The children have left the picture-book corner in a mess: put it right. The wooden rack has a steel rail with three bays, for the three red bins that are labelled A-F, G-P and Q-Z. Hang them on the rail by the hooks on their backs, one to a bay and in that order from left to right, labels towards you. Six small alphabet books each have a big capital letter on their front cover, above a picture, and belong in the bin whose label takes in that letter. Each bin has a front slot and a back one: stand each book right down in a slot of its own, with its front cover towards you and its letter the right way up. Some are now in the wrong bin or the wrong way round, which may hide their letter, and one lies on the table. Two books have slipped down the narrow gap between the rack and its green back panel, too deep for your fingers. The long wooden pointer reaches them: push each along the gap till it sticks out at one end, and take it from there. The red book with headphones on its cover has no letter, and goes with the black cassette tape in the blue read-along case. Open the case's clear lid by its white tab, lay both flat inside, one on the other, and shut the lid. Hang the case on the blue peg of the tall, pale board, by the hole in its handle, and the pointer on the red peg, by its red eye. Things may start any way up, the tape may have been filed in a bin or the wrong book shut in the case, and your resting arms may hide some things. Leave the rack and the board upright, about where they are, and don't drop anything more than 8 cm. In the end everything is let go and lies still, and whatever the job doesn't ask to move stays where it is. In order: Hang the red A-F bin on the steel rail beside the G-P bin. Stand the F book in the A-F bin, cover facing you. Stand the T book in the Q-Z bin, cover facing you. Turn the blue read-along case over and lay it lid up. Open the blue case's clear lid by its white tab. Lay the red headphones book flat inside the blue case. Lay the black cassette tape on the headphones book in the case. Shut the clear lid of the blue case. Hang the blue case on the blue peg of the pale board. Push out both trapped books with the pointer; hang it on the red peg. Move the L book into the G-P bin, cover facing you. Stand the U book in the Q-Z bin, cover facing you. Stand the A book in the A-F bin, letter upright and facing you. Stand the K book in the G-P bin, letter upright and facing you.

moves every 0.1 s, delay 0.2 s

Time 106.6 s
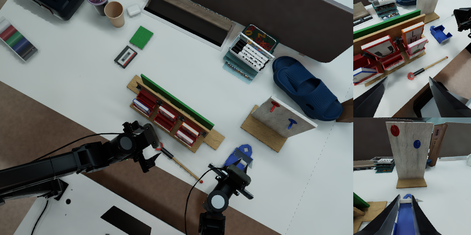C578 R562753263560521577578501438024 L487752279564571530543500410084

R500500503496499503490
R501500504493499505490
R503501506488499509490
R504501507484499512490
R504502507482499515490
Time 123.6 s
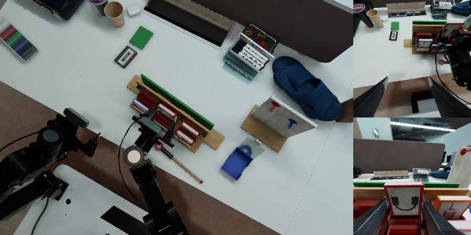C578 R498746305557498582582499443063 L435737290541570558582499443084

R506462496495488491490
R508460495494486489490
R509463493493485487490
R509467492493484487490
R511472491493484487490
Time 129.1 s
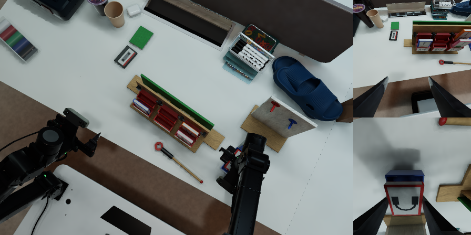C578 R559775261499600501421499561064 L435737290541570558582499443084

R501496501
R501497501
R501497501
R501497501
R501496501
R501496501
R501497501
R501497501
R501497501
R501497501
R501497501
R501497501
R501497501
R501497501
R501498500
R501498500
R501498500
R500498500
R500498500
R501498500
R501499499498500496490
R501500498495501493490
R500500497493501491490
R501502496492502491490
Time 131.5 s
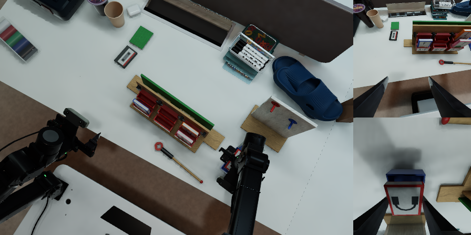C578 R560775261504600499420504560063 L435737290541570558582499443084

R502504496494502494490
R502507497496502496490
R499506499498501498490
R496505503
R496505502501501503490
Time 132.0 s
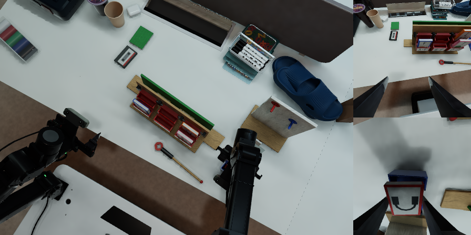C578 R560776261512599492421515560064 L435737290541570558582499443084

R499505501503501505490
R499506500506500509490
R499504500508500510490
R500504501507500507490
R500506502504500504490
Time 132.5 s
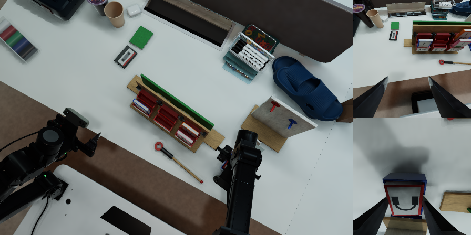C578 R559779261504600497421505561064 L435737290541570558582499443084

R499506501502499502490
R500506500
R500507499
R501508500
R500506500
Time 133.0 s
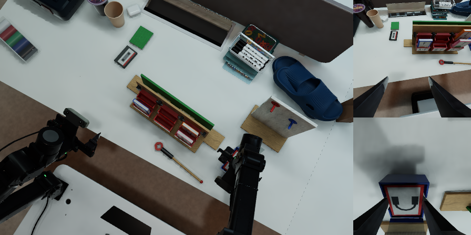C578 R559782261502600500421501561064 L435737290541570558582499443084

R500504500
R499502499
R499502499
R499502499
R499502499
R499502499
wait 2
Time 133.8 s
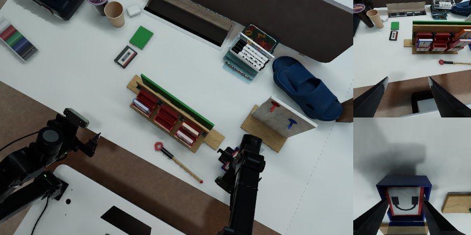C578 R559783261501600500421501561064 L435737290541570558582499443084

hold
R500501500500500501514 L502506510
R500501500500500501512 L503511521499501501500
R500492500500500500509 L506516529499502501489
R499484500 L508517532499503501489
R499479499 L508517531500503500494
